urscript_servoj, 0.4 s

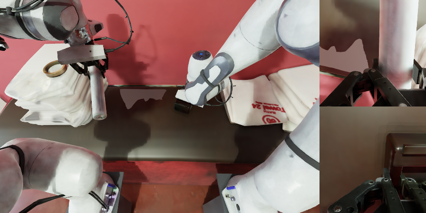R joints 28 12 -6 -146 -16 164 62, 445 -129 61, 13 -5 -99, 44 90 1, 15. L joints -11 -35 9 -148 7 116 -23, 373 307 316, 5 1 -100, -27 96 0, 49. Camera -117 28 728, 63 3 -78, 2 -100 -2
servoj([0.4801, 0.2095, -0.0986, -2.5510, -0.2720, 2.8580, 1.0778]) # right
rq_move(211) # right
servoj([-0.1845, -0.6152, 0.1615, -2.5912, 0.1230, 2.0297, -0.3972]) # left
rq_move(114) # left

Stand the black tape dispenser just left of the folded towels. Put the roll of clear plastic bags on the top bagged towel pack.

servoj([0.5420, 0.2097, -0.1723, -2.4900, -0.3274, 2.7722, 1.3465]) # right
rq_move(255) # right
servoj([-0.2138, -0.5835, 0.2618, -2.4094, 0.1557, 1.8881, -0.0926]) # left
rq_move(231) # left
